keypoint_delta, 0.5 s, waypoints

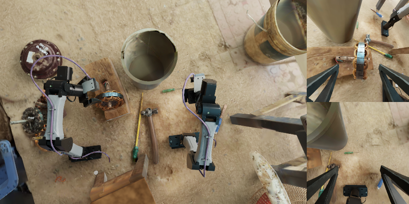R 211 990 111, -8 89 44, 99 2 14, 90. L -277 1038 99, 68 74 -3, 26 -27 -93, 90. Camera 1305, 1 100 5, 100 -1 0

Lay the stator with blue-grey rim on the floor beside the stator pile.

L536569491487491471509504472
